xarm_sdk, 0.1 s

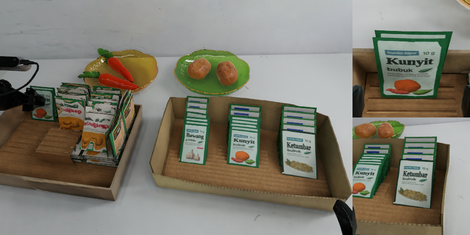R 178 -280 140, 96 7 -27, 5 -100 -8, 100. L 497 416 102, 67 -13 -73, -16 -99 3, 78. Camera 6 22 530, 70 1 -72, -1 -100 -2
right.set_servo_cartesian([178.2, -280.3, 140.3, -164.0, -73.9, -12.6])
right.set_gripper_position(850)
left.set_servo_cartesian([496.5, 416.4, 102.3, 177.8, -43.1, -8.0])
left.set_gripper_position(667)

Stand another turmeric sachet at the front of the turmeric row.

right.set_servo_cartesian([178.2, -280.4, 140.4, -164.2, -73.9, -12.4])
left.set_servo_cartesian([507.8, 415.1, 84.8, 179.1, -43.0, -8.8])
left.set_gripper_position(756)
